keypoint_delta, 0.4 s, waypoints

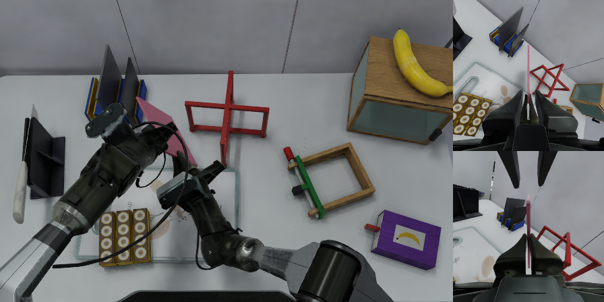R -112 843 366, -41 15 90, 81 -40 43, 5. L -153 755 363, 9 81 59, 81 -40 43, 23. Camera 999, -1 91 41, 100 2 0

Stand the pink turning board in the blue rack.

R500500500504499502496503498 L505539527505498502498502498
